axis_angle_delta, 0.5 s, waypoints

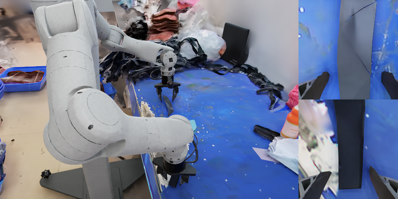R 273 -302 13, 7 12 -99, 83 -56 0, 55. L 415 226 12, -1 -14 -99, -100 7 0, 69. Camera 75 -765 683, 19 82 -54, 97 -23 0

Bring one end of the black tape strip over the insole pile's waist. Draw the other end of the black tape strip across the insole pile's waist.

right position: 0.0 0.0 0.1; rotation: 0.30 0.90 -0.33 0.2; gripper: 0.0
left position: 0.0 0.0 0.0; rotation: 0.23 0.97 -0.05 0.1; gripper: 0.0
